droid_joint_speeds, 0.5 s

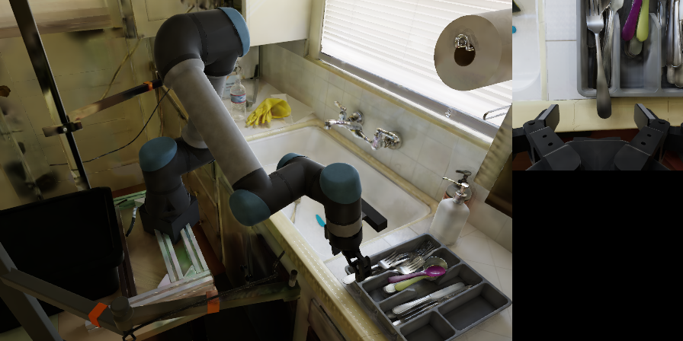R joints -202 -68 105 -132 -78 -75, -50 -621 271, 17 -16 -97, -60 -80 3, 85. Camera -634 -672 942, 72 38 -58, 46 -89 0

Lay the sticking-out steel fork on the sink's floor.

[0.04, 0.04, -0.06, 0.04, -0.03, 0.01, 0.00]
